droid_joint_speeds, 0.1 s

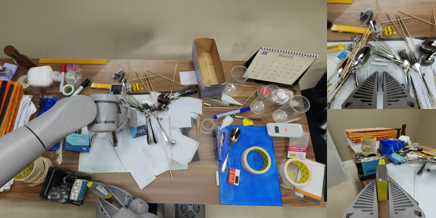R joints -95 -36 -36 -128 14 -33 15, 381 125 48, 44 77 -47, 86 -50 0, 30. L joints -3 12 118 -51 -155 36 46, 649 75 29, 26 2 -97, 4 -100 0, 13. Camera 404 -78 812, 34 2 -94, 3 -100 -1

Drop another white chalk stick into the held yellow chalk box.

[0.00, 0.00, 0.00, 0.00, 0.00, 0.00, 0.00, 0.76, 0.03, -0.12, 0.03, 0.34, 0.13, 0.36, -0.29, 0.88]
